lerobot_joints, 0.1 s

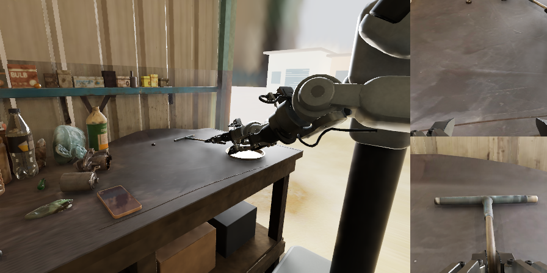R joints -21 77 -40 61 58 3 41, 734 3 19, 94 8 -34, 8 -100 0, 12. L joints 117 -68 -72 -136 -23 33 32, 295 330 143, 78 -22 -59, -29 -96 -2, 89. Camera -45 863 355, 65 -71 -26, -73 -68 1
{"right_j1.pos": -20.9, "right_j2.pos": 77.4, "right_j3.pos": -39.9, "right_j4.pos": 60.9, "right_j5.pos": 57.8, "right_j6.pos": 3.0, "right_j7.pos": 41.4, "right_grip.pos": 14, "left_j1.pos": 117.0, "left_j2.pos": -68.1, "left_j3.pos": -72.0, "left_j4.pos": -136.4, "left_j5.pos": -22.5, "left_j6.pos": 32.9, "left_j7.pos": 32.3, "left_grip.pos": 100}

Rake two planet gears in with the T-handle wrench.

{"right_j1.pos": -20.9, "right_j2.pos": 77.3, "right_j3.pos": -40.1, "right_j4.pos": 60.9, "right_j5.pos": 58.5, "right_j6.pos": 2.3, "right_j7.pos": 41.5, "right_grip.pos": 42, "left_j1.pos": 117.0, "left_j2.pos": -68.1, "left_j3.pos": -72.0, "left_j4.pos": -136.4, "left_j5.pos": -22.5, "left_j6.pos": 32.9, "left_j7.pos": 32.3, "left_grip.pos": 100}
